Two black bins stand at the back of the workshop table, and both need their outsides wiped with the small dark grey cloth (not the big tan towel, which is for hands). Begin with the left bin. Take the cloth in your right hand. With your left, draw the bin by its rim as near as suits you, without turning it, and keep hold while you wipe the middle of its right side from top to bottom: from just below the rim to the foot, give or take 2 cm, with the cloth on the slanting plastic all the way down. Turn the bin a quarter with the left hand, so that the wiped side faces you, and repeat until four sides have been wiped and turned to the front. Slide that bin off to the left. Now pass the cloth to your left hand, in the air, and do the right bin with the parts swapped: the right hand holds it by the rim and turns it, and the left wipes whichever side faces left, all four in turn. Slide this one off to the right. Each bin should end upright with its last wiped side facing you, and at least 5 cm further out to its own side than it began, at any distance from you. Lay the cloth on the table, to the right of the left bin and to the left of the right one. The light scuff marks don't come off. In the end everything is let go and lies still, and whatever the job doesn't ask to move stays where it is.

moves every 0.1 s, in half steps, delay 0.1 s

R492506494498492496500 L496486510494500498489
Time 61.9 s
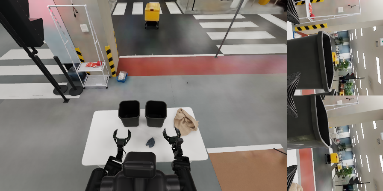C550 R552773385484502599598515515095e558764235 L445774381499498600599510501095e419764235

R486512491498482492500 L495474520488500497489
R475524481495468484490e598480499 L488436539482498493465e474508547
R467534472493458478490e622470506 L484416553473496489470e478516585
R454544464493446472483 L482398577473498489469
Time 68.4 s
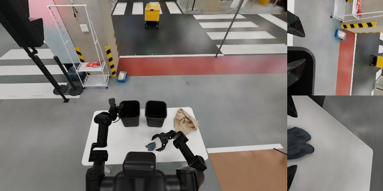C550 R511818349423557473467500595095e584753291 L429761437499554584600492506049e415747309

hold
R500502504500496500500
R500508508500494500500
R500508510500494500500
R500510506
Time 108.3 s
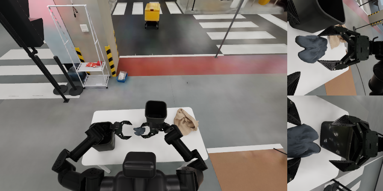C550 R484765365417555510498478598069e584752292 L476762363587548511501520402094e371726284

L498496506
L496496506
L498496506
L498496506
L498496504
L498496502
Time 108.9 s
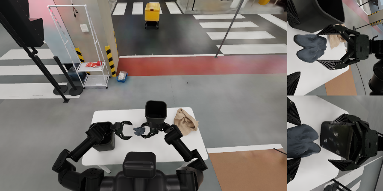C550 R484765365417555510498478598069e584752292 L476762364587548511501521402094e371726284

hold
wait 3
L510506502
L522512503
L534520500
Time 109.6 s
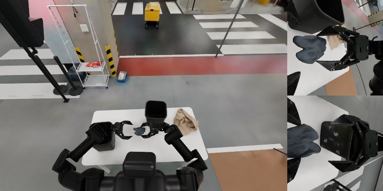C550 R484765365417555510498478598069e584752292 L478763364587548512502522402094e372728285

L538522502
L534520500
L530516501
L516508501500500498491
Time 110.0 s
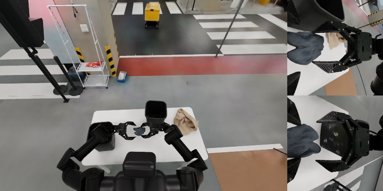C550 R484765365417555510498478598069e584752292 L484766364587548512502522402094e375731287

L506502502500500498491
L500502502500500500492
hold
hold
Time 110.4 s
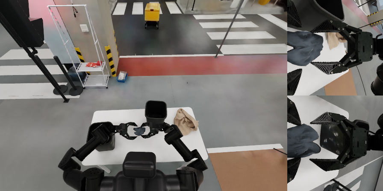C550 R484765365417555510498478598069e584752292 L485767364587547512502522402085e376732288

hold
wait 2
L500500500500500500460
L500500500500500500460
L500500500500500500460
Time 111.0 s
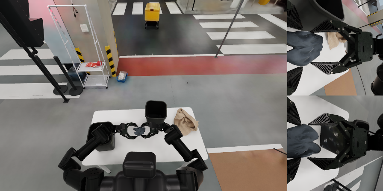C550 R484765365417555511498478598069e584752292 L485767364587547512502522402071e376732288

L500500500500500500460
L500500500500500500460
L500500500500500500460
hold
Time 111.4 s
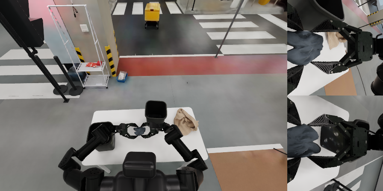C550 R484765365417555511498478598069e584752292 L485767364587547512502522402071e376732288

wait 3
R500500498500500500526
R500498498500500500526
R506496498500500500523
R516496501498502500512
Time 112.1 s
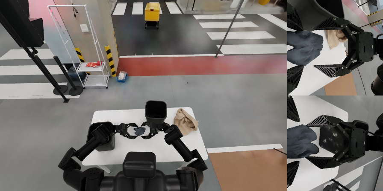C550 R484765365417555510497478597091e585752292 L485767364587547512502522402071e376732288

R532484501
R544476500
R541484514500510500494
R531494525498520500494
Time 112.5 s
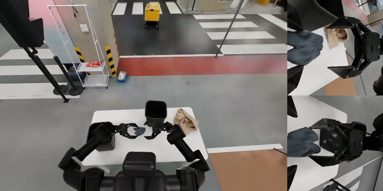C550 R490761365417554512500479598094e587751290 L485767364587547512502522402071e376732288

R536496540496536504480
R545490554496548506483
R553490562492554508471 L500500498498498504490
R555486566492558508478 L500502496494494506490
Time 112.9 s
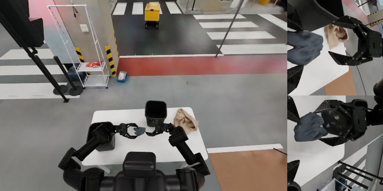C550 R498759375422552535531484594072e584754286 L485767364587548512502521402071e376731288

R559486569494560510478 L500500492492490510490
R557484569494558510487 L498506490489486517490
R564492577492558510492 L499504488485484523490
R564490583494558510500 L501504486483482525490
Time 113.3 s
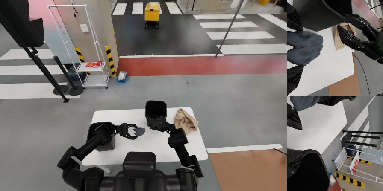C550 R511758390441551563569491572051e573759287 L484769363579559516511513401071e377730291

R570496589492558510500 L505500482485482525490
R572500589492554510500 L503502482483482525490
R574504593494550510500 L503498486487484521490
R574508591494548510500 L502498490489486519490
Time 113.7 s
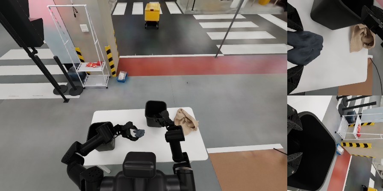C550 R527758409467551580592499539050e558760294 L484770360565574518523504403071e382730299

R574510591494546508500e444478551 L500500492491490514490
R574510591494546508500e464468554 L502498496494494508490
R574510583494542508500 L498500498498496504490
R568510575494538508500
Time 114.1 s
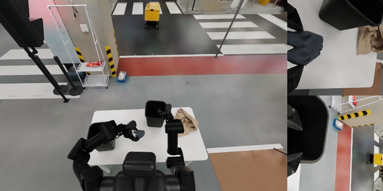C550 R541760427491553585600505507050e549756303 L484770359559579518528501404071e387730304

R553508556494528504500 Le490478506
R538506538496518502500 L498502496e488474507
R519502519498510502500 L494502502
R508504504
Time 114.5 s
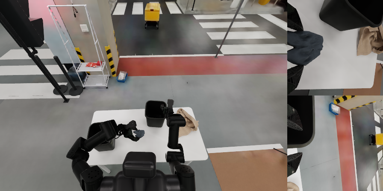C550 R549761436502554584599508492050e549751309 L484770359559579518528501404071e386728305

R504502500
R504502500
R504502500
R504502500
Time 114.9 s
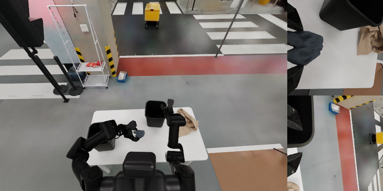C550 R549761436502555584599508492050e549751310 L484770359559579518528501404071e386728305

R504502500
hold
hold
hold
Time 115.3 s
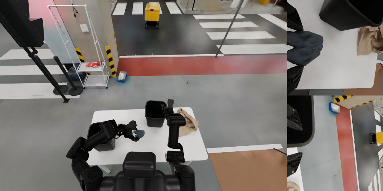C550 R549761436502555584599508492050e549752309 L484770359559579518528501404071e386728305

R504530500500500498495
R504558498500500498495
R500570494498500500480
R500556496500500500482e533516476 Le492482504
R500530498500498500460e539508486 Le490478504
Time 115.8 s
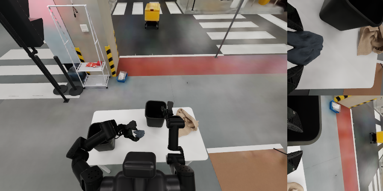C550 R549771436502554584599509492033e551754306 L485770359559579518528501404071e386727305

R506516496498498498466 L496500502
R504496490500500498478
R503490480500500500491
R512490457500500500491e537514470
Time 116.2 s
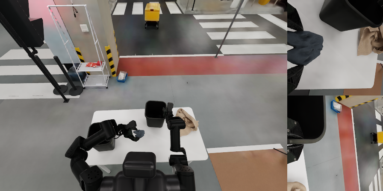C550 R550773433503555583599507492010e556756302 L484770359558579518528501404071e384725306

R519492443502500500491e548522456 Le490476504
R534496422 Le490474504
R534498408 L496500502
R535498400
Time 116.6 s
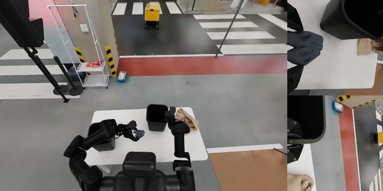C550 R555772418503555584599507492010e563760292 L484770359558579518528501404071e383723306

R533496398e542522412
R531496396e548516408
R535498396 Le494480504
R529498397 Le494478504
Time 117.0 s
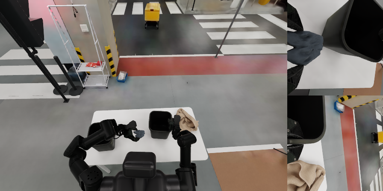C550 R561772397503555584599507492010e569764274 L485770359559579518528501404071e383722306

R521500397 L496502502
R516502409e537490400 L514500501
R512504421e546482406 L528500503
R513504445 L554500501
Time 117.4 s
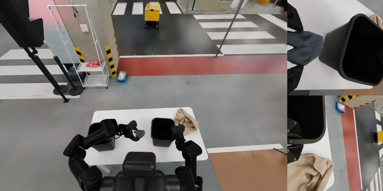C550 R565772379503554584599508492010e573764256 L487771359558579518528501404071e385722308

R506502462 L566498507
R501502480 L558496503e542490540
R498504494e529484483 L542496504e525480531
R498504500e532484489 L530500505
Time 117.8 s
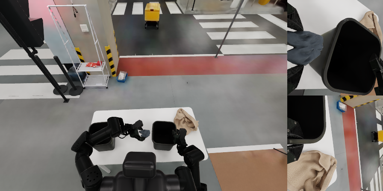C550 R566773374503554584599507491010e576762249 L498770360559579518529501404071e393723314

R498504498 L530502499
R498502498 L522502497
R496502498 L518500497e509480516
R496500498 L510500498e501478512
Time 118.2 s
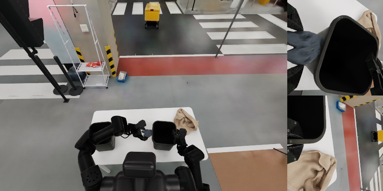C550 R566773374504554584599507491010e579761248 L502771360558579518529501404071e397723317

R494500498 L506498498
R494500498 L504498496
R494500498 L504498496
R494500500 L506498498
R494500500 L506498498
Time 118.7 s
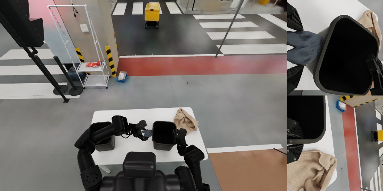C550 R566773374504554584599507491010e579761247 L502771360558579518529501404071e397721318

R494500500 L504498498
R494500500 L504496498
R494500500 L506512498
R494500500 L506528498
R494500500 L508552494
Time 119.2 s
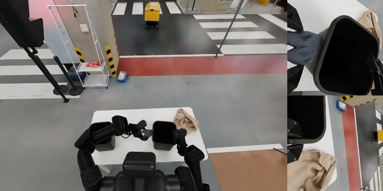C550 R566773374504554584599507491010e579761247 L503773361558579519529502404071e397722317

R494500500 L510568490
R494500500 L509582488
R494500500 L511588487
R494500500 L511592485
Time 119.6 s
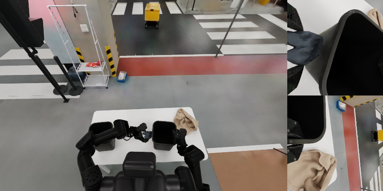C550 R566773374504554584599507491010e579761247 L504788362558579520529503404071e397727315

R494500500 L511592485
R494500500 L511590485
R494500500 L511590485
R494500500 L511584485
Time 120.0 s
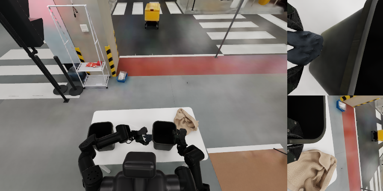C550 R566773374504554584599507491010e579761247 L505806362558579520529503404071e398733312

R494500500 L511580485
R494500500 L512560489
R496502498 L509546488
R496502498 L508522492
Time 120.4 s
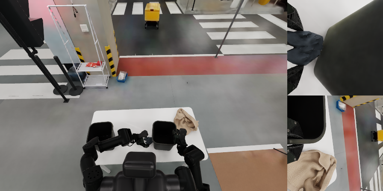C550 R566773374504554584599507491010e579761248 L506818361558579519529502404071e401738310

R496502498 L506508492
R498502498 L506500496
R498504500 L506500496
R498504500 L506500496
R498504498 L506500496
R498504498 L506500496
L506500496
R498504498 L490488490
R498504498 L473476485
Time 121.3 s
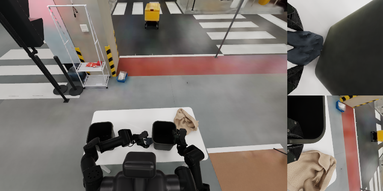C550 R566772374503554584599507492010e579761248 L506819360558579518528501404071e399737309

R500500500 L447454482
R506494500 L429438485
R504492510500494500491 L442430493
R503492518502488500491e541482512 L466428494
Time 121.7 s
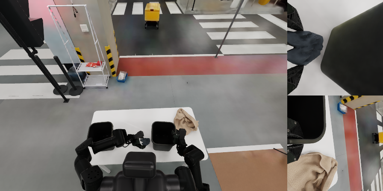C550 R563773374499555583600508496010e582759249 L495808355559579517528500404071e390732306

R501492530502474498491e569466521 L482434499
R494492538502462496491 L484442503
R494490546502458496491 L486444501
R488492547502454496491 L484444503
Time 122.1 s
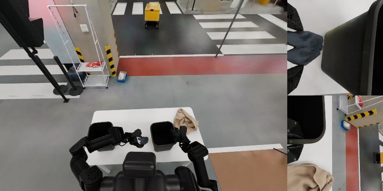C550 R559773380476555580597510523010e594752255 L492795354559579517528500404071e385727306

R482492545502452496491 L486444503
R480494543502450496491 L486444503e494486502
R474494539504450496491 L486442503e494488502
R474496537504452496491 L486444499
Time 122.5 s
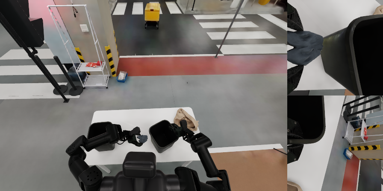C550 R551772387447554565581510558010e607740267 L491784353559579517528500404071e384723306

R467496530502450496491 L486446501
R467496528502450496491 L486444503
R463494524504452496491 L488450503
R459494522504452498491 L488458505
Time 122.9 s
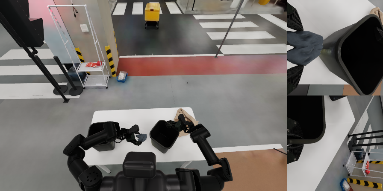C550 R542772390427555541553509584010e608733282 L489773352559579517528500404071e382720307

R455496514502450500491 L490478504
R452494510502450500491 L492494506
R454492508504454500491 L494502502
R458492506504458500491 L494502502
